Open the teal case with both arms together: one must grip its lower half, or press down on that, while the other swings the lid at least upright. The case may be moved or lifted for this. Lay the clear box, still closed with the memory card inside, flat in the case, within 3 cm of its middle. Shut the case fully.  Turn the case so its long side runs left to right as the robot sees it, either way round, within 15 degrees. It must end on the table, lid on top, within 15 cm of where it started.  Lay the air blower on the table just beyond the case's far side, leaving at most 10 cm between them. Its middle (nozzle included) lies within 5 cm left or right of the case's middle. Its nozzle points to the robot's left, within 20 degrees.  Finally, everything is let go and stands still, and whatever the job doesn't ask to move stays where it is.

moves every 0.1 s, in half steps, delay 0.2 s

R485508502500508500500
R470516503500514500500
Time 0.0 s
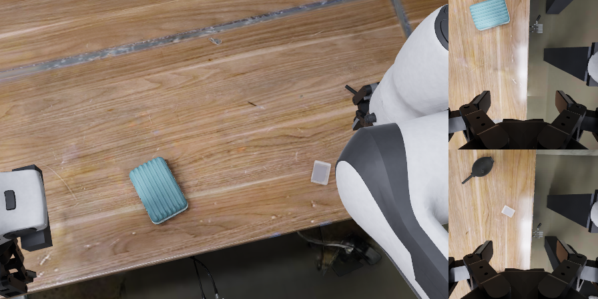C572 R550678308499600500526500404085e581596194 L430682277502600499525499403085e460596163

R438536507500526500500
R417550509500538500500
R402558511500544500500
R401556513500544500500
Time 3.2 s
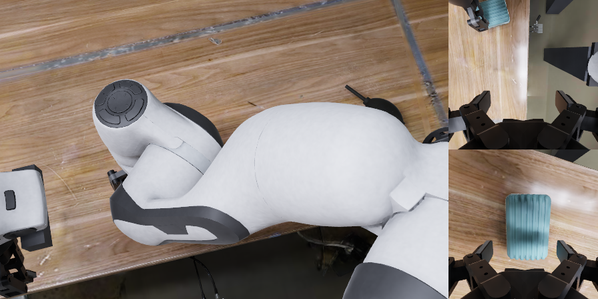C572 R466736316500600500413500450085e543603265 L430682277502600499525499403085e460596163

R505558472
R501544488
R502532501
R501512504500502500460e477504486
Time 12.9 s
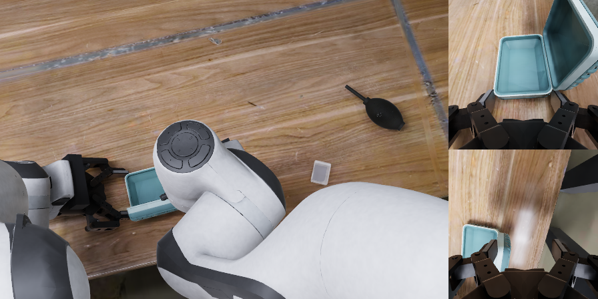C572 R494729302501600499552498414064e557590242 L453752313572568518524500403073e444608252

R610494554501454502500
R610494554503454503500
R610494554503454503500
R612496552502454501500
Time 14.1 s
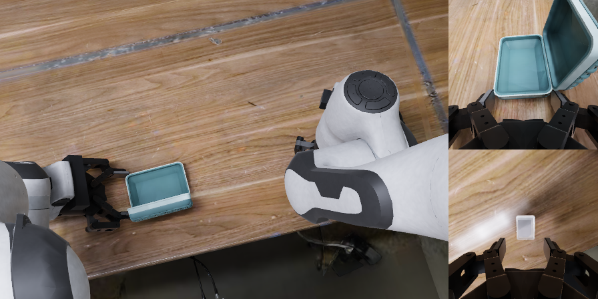C572 R546741323500600499597499476052e565591251 L453752312572567518524500403073e444608252

R500492508
R502494509
R502494509
R502496507
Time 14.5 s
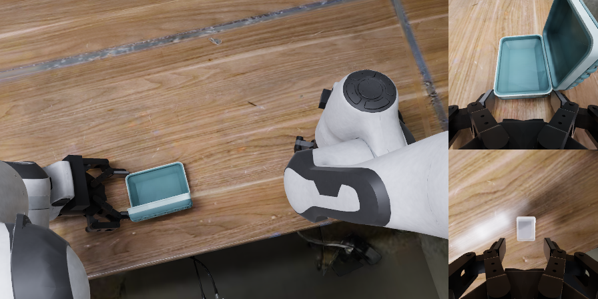C572 R546741323500600499597500476052e565591251 L453752312572567518524500403073e444608252

R501498502
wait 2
R503522503
R505544505
R507562506
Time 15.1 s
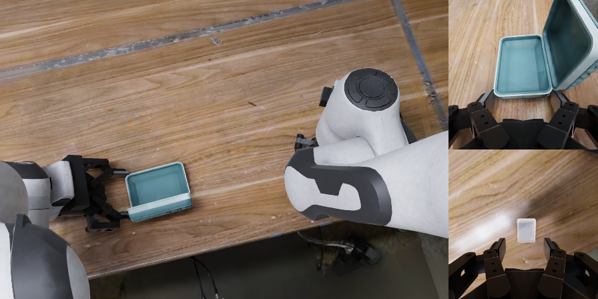C572 R546741324500600500597500476052e564592254 L453752312572567518524500403073e444608252

R502558509
R498536506
R497522503
R498510501500500500460
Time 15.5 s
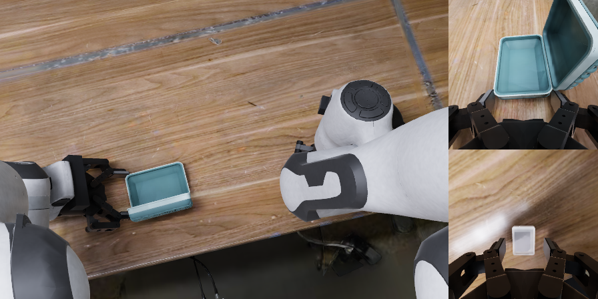C572 R547752325500600500597500476052e560596262 L453752312572567518524500403073e444608252

R499506502500500500460
R499502502500500500460
R499502502500500500460
R500500500500500500469
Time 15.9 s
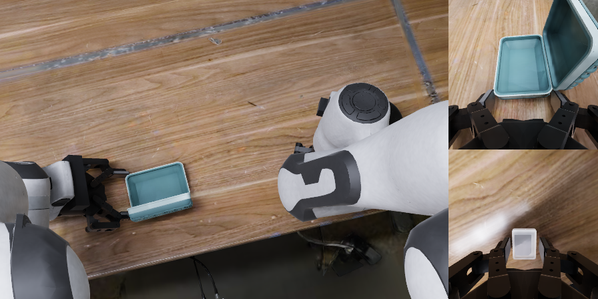C572 R547753325500600500597500476032e560597264 L453752312572567518524500403073e444608252

R500498500500500500469
R494480500500500500469
R488462499
R452446494500492500490
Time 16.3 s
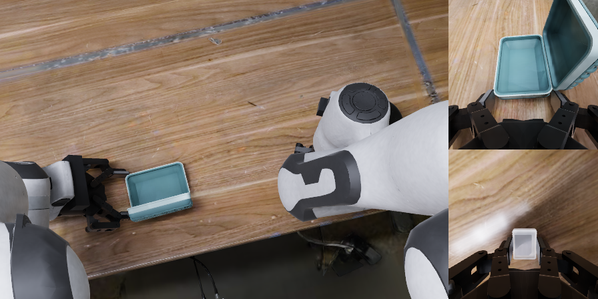C572 R547752325500600500597500476031e560596262 L453752312572567518524500403073e444608252

R421448487500486500490
R389468483498482499490
R380486485498480499490
R379500489498480499490
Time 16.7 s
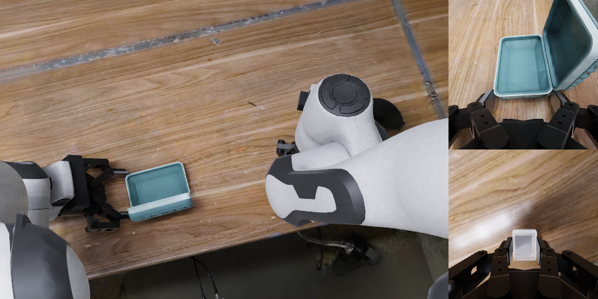C572 R532742323500600500599500486031e559594256 L453752312572567518524500403073e444608252

R376504490500480500490
R376504490500480500490
R376500490500480500490
R379502489499480498490
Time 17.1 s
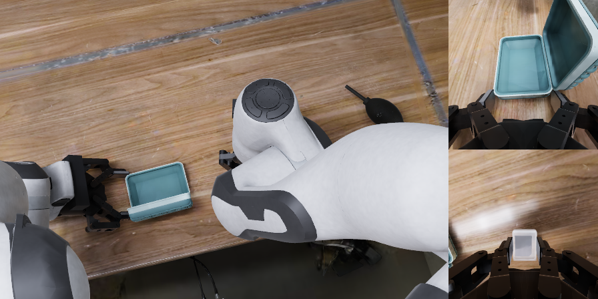C572 R506742320499600500600501502031e552596257 L453752312572567518524500403073e444608252

R376502490499480498490
R378502491501482498490
R385502490500482500490
R419502493500486500490
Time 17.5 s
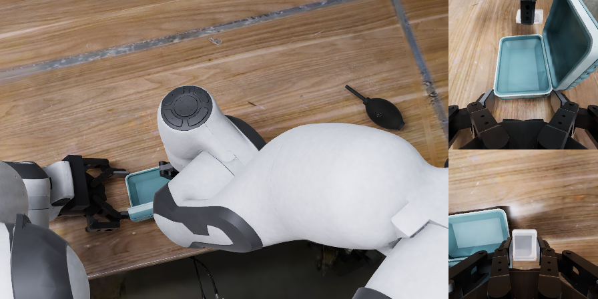C572 R480743318500600500599500517031e543600260 L453752312572567518524500403073e444608252

R445502498498492499490
R481500503
R494498500
hold
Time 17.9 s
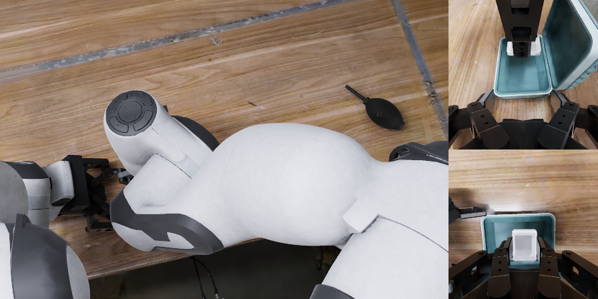C572 R467743317500600499597500524031e537604262 L453752312572567518524500403073e444608252

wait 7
R500514500
R499526502
R497538503
R497540503
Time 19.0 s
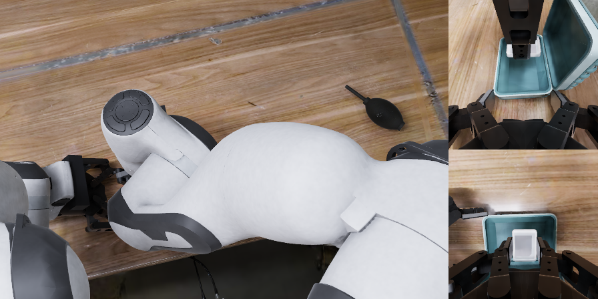C572 R467745316500600499597500524031e536605263 L453752312572567518524500403073e444608252

R497528503
R499520504
R499508504502500501514
R497502503502500501513
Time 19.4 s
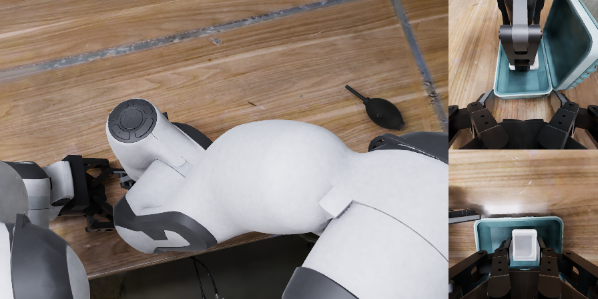C572 R467751316500600499597500524031e534608266 L453752312572567518524500403073e444608252

R498498501500500500513
R500494500501500498507
R499476502
R499460502
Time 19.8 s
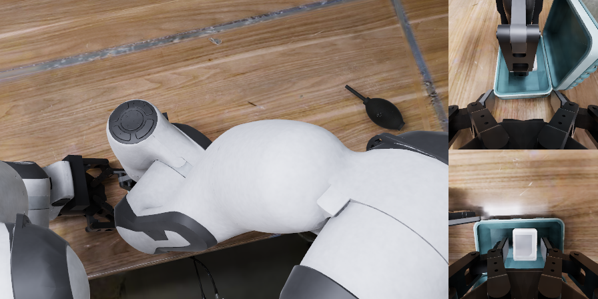C572 R467751317500600500597500524044e534607265 L453752312572567518524500403073e444608252

R500456500
R501462498
R501482496
R501496498
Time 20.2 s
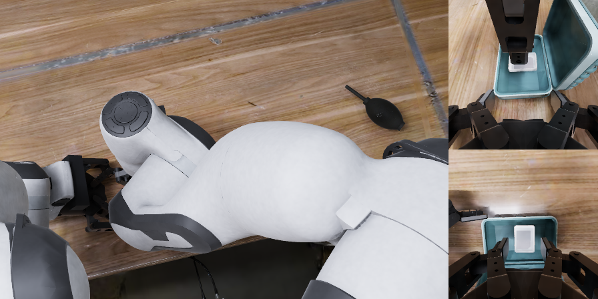C572 R467742317501600500597499524044e536605263 L453752312572567518524500403073e444608252

hold
hold
hold
hold
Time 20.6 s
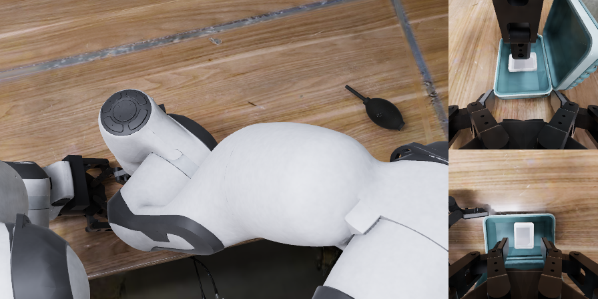C572 R467742317501600500597499524044e537603262 L453752312572567518524500403073e444608252

R499484496
R500464492
R507432473
R514416456
R521436427
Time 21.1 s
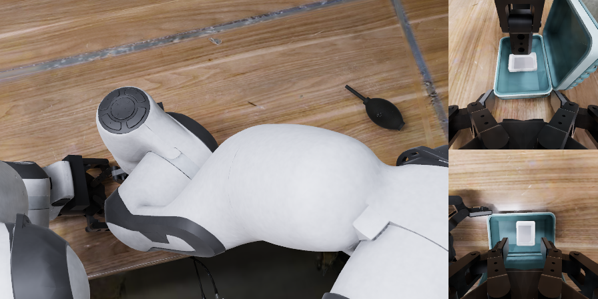C572 R467735315500600500597500524044e541600258 L453752312572567518524500403073e444608252

R526462408
R526506410
R519526426
R510542470
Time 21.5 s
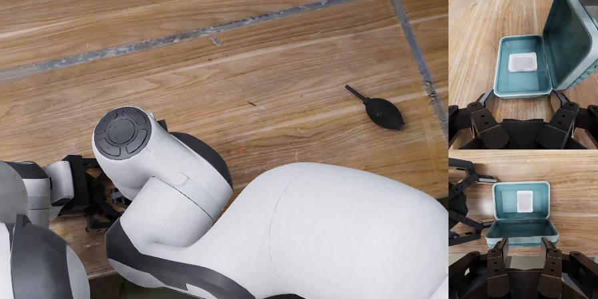C572 R471726298501600500597499525044e548594248 L453752312572567518524500403073e444608252

R501546496
R492522531
R489500549
R486484562
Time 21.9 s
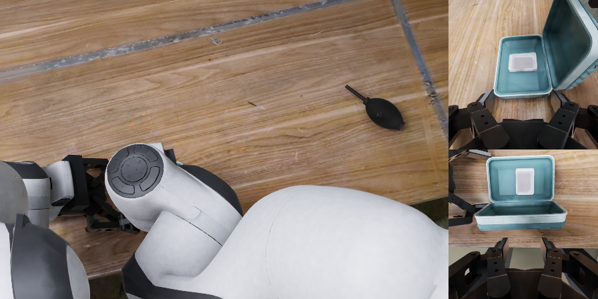C572 R472734295500600500597500524044e547595248 L453752312572567518524500403073e444608252

R485492564
R483512564
R486522562
R488532553 L500500500500500500514
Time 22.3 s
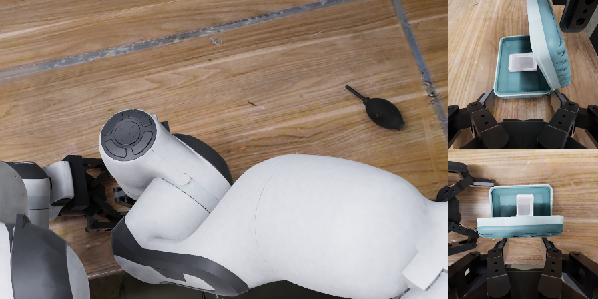C572 R469733308500600500597500524044e543598254 L453752312572567518524500403073e444608252

R490536545 L500500500500500500512
R490534530 L494496498500500500512
R494530523 L488492497500500500506
R497518512 L481486495
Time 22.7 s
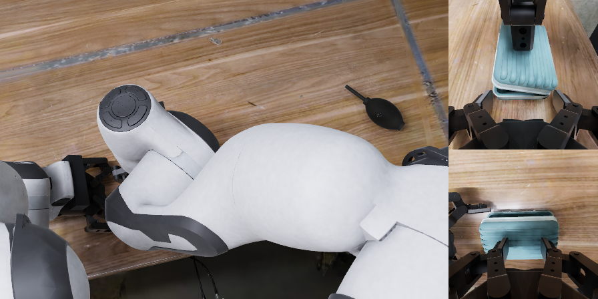C572 R467740318500600499597500524044e539603261 L453752312572567518524500403085e444608251

R500512508 L477482494
R501506504 L485488494
R501502504 L497496497
L502502499
